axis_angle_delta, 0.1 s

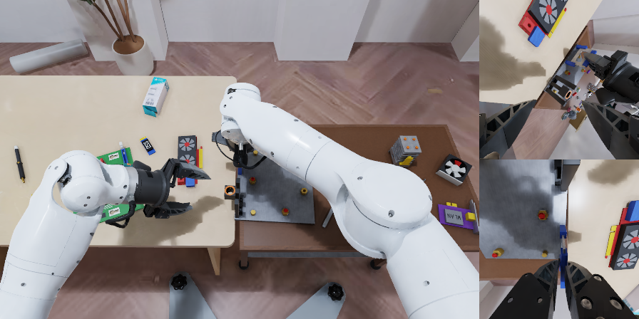R 564 87 80, 27 0 -96, 1 100 0, 8. L 399 185 135, 27 -71 -65, 56 -44 71, 83. Camera 85 64 814, 51 3 -86, 5 -100 0

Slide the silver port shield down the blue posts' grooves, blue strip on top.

right position: 0.0 0.0 -0.5; rotation: -0.84 -0.29 0.46 0.2; gripper: 0.0
left position: 0.0 0.0 0.0; rotation: -0.73 0.66 -0.18 0.1; gripper: 8.5
